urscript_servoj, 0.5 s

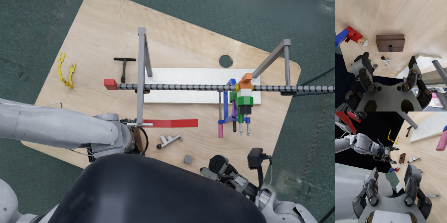R joints -86 -23 38 -107 -1 -37 7, 230 -93 188, 25 95 -18, 45 -28 -85, 75. L joints 43 -42 2 -115 -136 -19 57, 226 136 59, 10 -15 -98, 83 55 0, 101. Camera 193 9 1092, 15 6 -99, 37 -93 0
servoj([-1.4949, -0.4019, 0.6630, -1.8706, -0.0173, -0.6382, 0.1181]) # right
rq_move(96) # right
servoj([0.7523, -0.7373, 0.0422, -2.0022, -2.3668, -0.3242, 0.9989]) # left
rq_move(42) # left

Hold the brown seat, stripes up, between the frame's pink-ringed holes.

servoj([-1.4505, -0.5782, 0.4985, -1.6595, 0.7012, -0.7151, 0.5435]) # right
rq_move(95) # right
servoj([0.7502, -0.7376, 0.0439, -1.9995, -2.3668, -0.3226, 0.9975]) # left
rq_move(39) # left
